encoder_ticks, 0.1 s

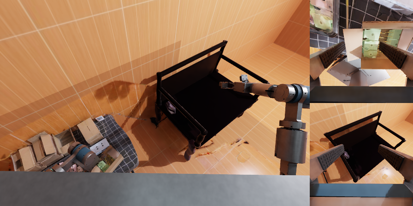R joints 121 -75 -84 -94 18 77 -5, 639 -398 468, 76 1 -65, 0 -100 -1, 93. L joints -78 -82 119 -91 -1 76 -84, 282 349 65, 0 0 -100, 81 -59 0, 91. Torso joints 80. Base. Camera 53 1 1049, 61 1 -79, 1 -100 0
3428,1200,1096,978,2248,2929,1991,93,1162,1110,3405,1015,2039,2918,1093,91,80,0,0,2048

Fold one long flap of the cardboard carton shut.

3428,1200,1096,978,2248,2929,1991,93,1154,1106,3406,1022,2038,2924,1092,93,80,0,0,2048
